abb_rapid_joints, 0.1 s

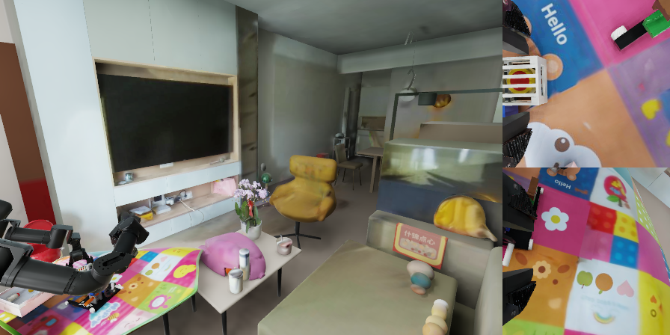R joints -55 -42 41 -91 -127 67 -56, 515 -129 239, 35 38 -86, 27 -92 -29, 46. L joints -60 46 -85 -83 -17 15 -68, 465 254 20, 0 0 -100, -90 44 0, 68. Camera -243 -1218 1021, 89 39 -24, 41 -91 0
T_ROB_R: MoveAbsJ [-55.1,-42.0,40.8,-91.0,-127.0,67.1,-56.1], vmax, fine, tool0;
T_ROB_R: g_MoveTo 45.8;
T_ROB_L: MoveAbsJ [-60.4,45.9,-85.0,-83.5,-16.9,14.5,-67.9], vmax, fine, tool0;
T_ROB_L: g_MoveTo 67.7;

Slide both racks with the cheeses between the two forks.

T_ROB_R: g_MoveTo 46.0;
T_ROB_L: MoveAbsJ [-61.6,47.4,-84.2,-86.7,-16.6,15.8,-69.9], vmax, fine, tool0;
